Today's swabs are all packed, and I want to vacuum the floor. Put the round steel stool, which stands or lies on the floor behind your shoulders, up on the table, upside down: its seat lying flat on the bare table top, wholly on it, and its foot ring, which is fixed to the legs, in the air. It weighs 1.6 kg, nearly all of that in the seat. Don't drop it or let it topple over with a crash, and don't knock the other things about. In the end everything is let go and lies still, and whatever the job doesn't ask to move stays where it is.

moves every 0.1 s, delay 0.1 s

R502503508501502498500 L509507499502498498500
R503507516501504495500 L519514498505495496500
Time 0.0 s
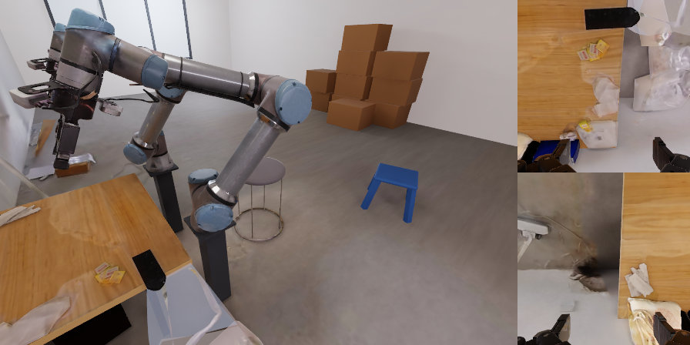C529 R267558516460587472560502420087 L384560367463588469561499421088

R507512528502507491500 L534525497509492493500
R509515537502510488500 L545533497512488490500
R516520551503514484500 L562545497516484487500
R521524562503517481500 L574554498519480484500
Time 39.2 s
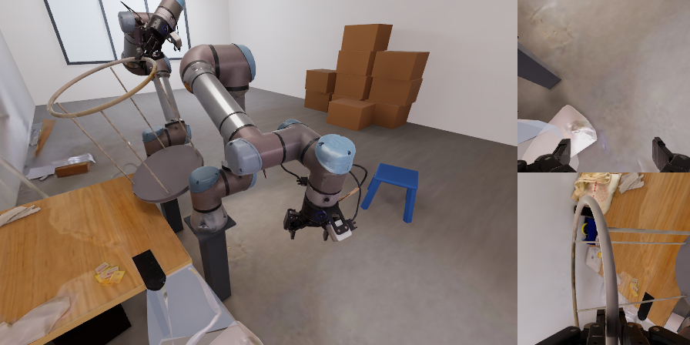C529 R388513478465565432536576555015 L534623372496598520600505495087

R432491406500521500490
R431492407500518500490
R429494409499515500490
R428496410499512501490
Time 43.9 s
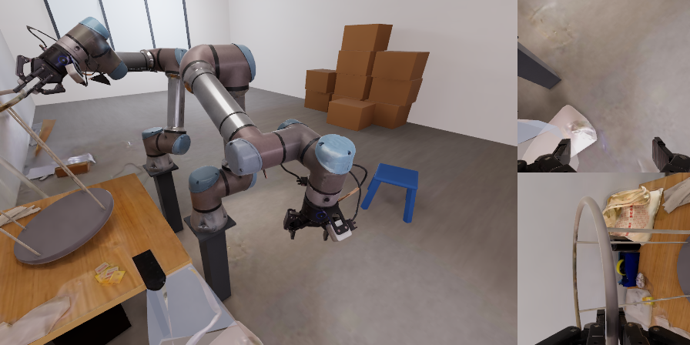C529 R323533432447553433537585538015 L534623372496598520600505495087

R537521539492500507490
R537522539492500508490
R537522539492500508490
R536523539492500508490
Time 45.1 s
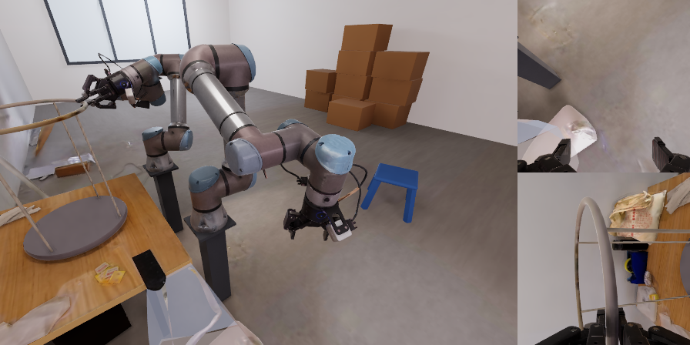C529 R346546455441531426523595522015 L534623372496598520600505495087

R507508508
R504506504
R502505502
R501504500
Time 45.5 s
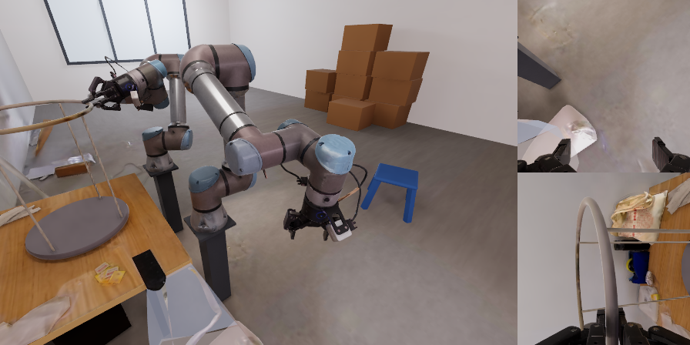C529 R347547457440529425521596520015 L534623372496598520600505495087

R500504500
R500504499
R500504499
R500504499
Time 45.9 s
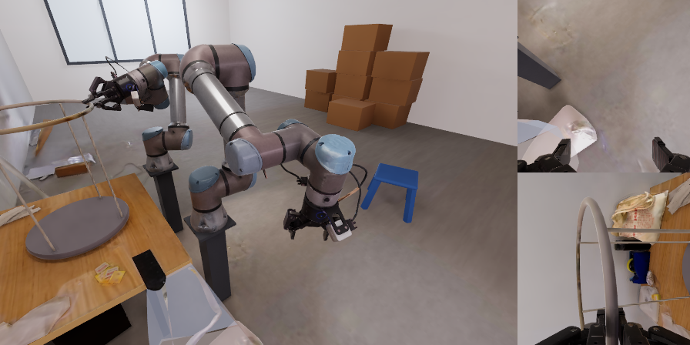C529 R347547457440529425521596520015 L534623372496598520600505495087

R500504499
R500504499
R500504499
R500503499
R500503499
R500503499501500500527
R500503499501500500527
R500503499501500500527
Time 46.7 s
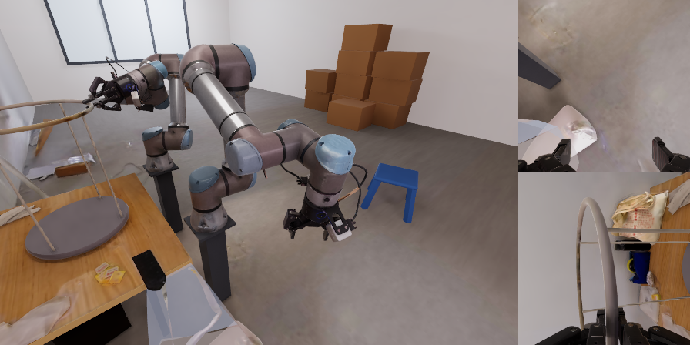C529 R347547457440528425521596520015 L534623372496598520600505495087

R500503499501500499527
R500502499501500499525
R500500500500500499509
hold
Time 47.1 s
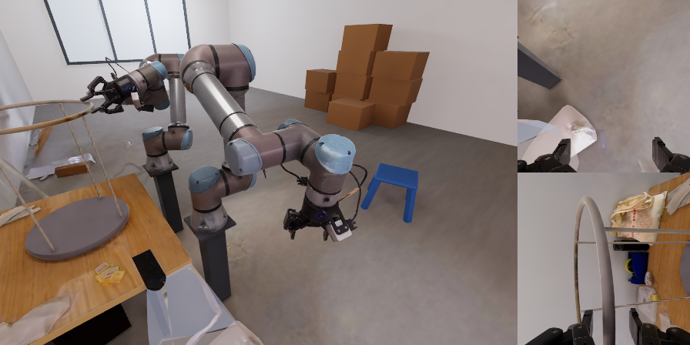C529 R347548457440530426521595521042 L534623372496598520600505495087

R500498500
R500498500
hold
hold
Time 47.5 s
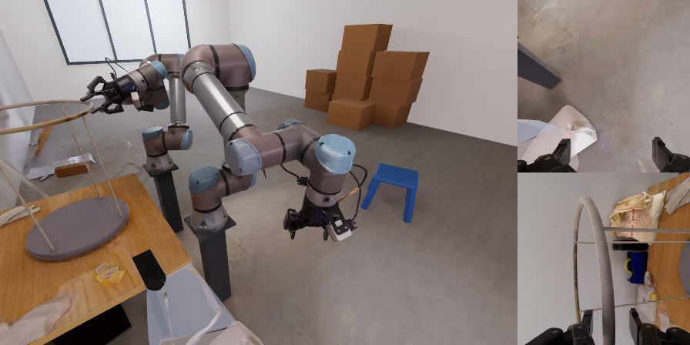C529 R347548457440530426522595521042 L534623372496598520600505495087

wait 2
R503498505501500500505
R507496510502500499505
R514492518503500498516
R519487524505500497516
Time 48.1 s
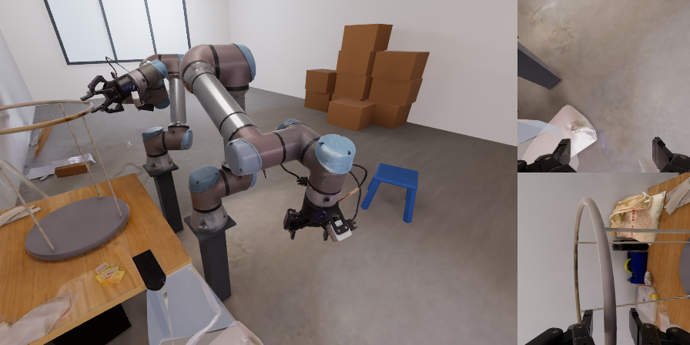C529 R348547458440531426522595521044 L534623372496598520600505495087

R524480530506500496527
R527474534507500495525
R526470533507500494530
R524467531507500494524
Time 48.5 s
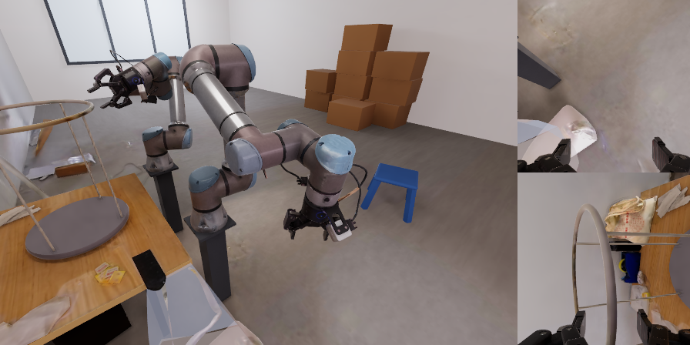C529 R354542465441536428526593526064 L534623372496598520600505495087

R519470525506500495523
R514473520505500496515
R509481514504500498511
R505488509503500499505
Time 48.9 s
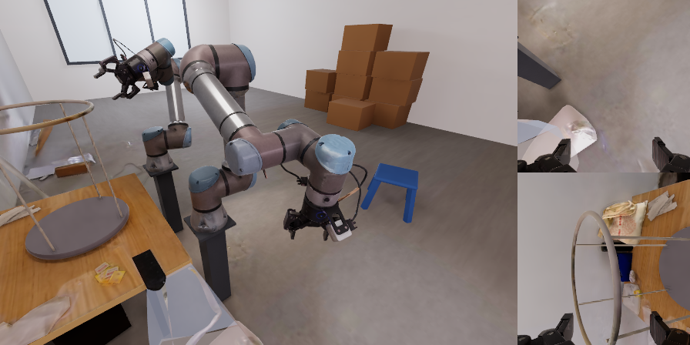C529 R359535471443542429530591530084 L534623372496598520600505495087

R503494505
R502498503
R501499501
hold
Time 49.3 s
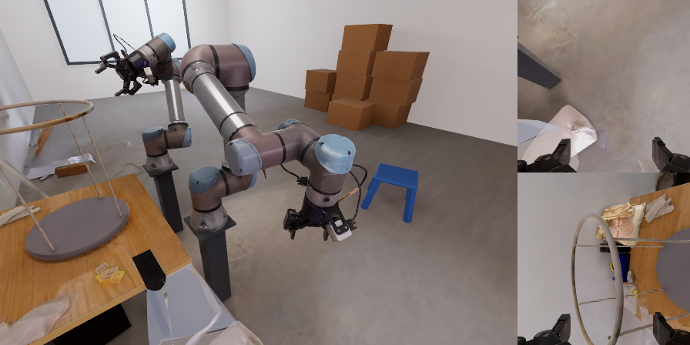C529 R359533472443543430530590532087 L534623372496598520600505495087

hold
hold
hold
hold
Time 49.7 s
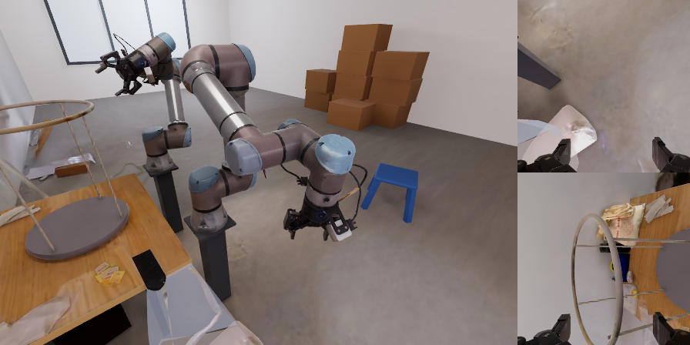C529 R359533472443544430530590532087 L534623372496598520600505495087

hold
hold
hold
hold
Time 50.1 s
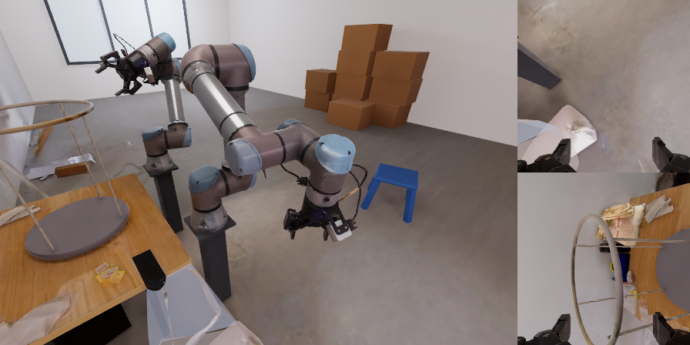C529 R359533472443544430530590532087 L534623372496598520600505495087

hold
hold
hold
hold
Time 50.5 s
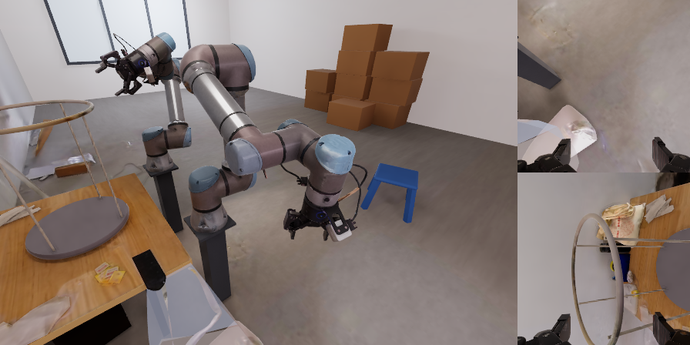C529 R359533472443543430530590532087 L534623372496598520600505495087

hold
hold
hold
hold
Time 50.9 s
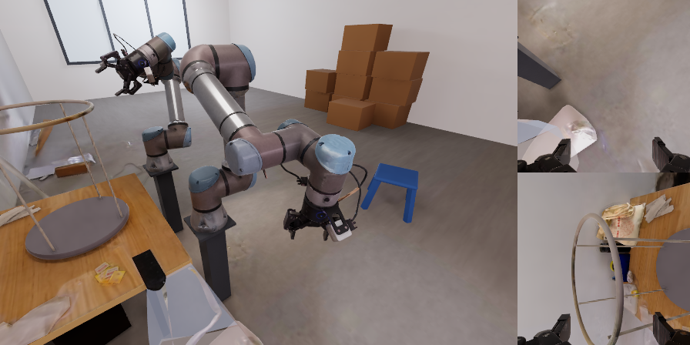C529 R359533472443543430530590532087 L534623372496598520600505495087

done
